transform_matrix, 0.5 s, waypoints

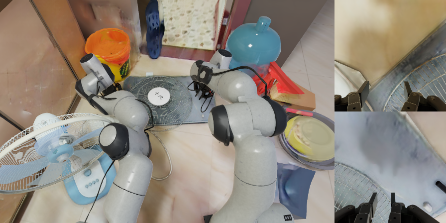R 691 -271 77, 2 21 -98, -79 -59 -14, 26. L 746 223 66, -3 -19 -98, 62 -78 13, 61. Camera 19 33 1080, 51 -8 -86, -16 -99 0
right matrix: 0.610 -0.792 0.019 0.691 -0.777 -0.594 0.206 -0.271 -0.152 -0.140 -0.978 0.077; gripper: 0.026
left matrix: 0.786 0.617 -0.034 0.746 0.600 -0.776 -0.194 0.223 -0.146 0.132 -0.980 0.066; gripper: 0.061

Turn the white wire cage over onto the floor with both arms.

right matrix: 0.616 -0.788 0.021 0.699 -0.774 -0.600 0.200 -0.274 -0.145 -0.140 -0.980 0.055
left matrix: 0.783 0.622 -0.023 0.746 0.608 -0.772 -0.183 0.225 -0.132 0.130 -0.983 0.046; gripper: 0.060
